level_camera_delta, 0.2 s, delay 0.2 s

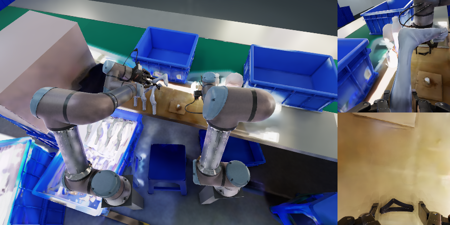R 255 1050 705, 10 99 -1, 11 0 99, 65. L -106 870 789, 78 60 18, 9 18 -98, 36. Camera 1066, -1 85 53, 100 1 0

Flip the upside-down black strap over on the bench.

R500507499499500500501 L500500500500500500483
